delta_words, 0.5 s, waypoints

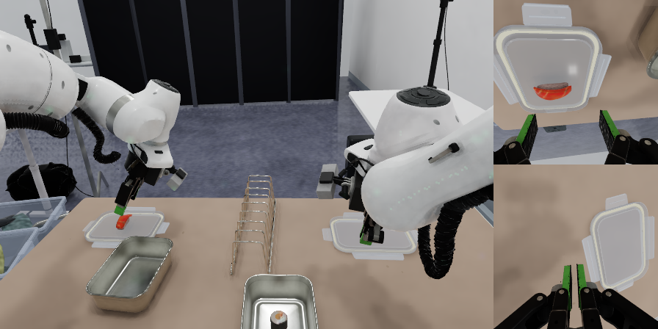R 226 451 588, -3 94 33, 28 -31 91, 10. L -352 468 793, -48 88 -1, -7 -4 -100, 79. Camera 557, -2 42 91, 100 5 0

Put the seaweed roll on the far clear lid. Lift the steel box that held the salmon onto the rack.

R left 94 up 26 near 69 tipnear 10 cw 16 tipleft 2 open 1 L right 44 up 8 near 49 tipnear 6 cw 1 tipright 14 open 1
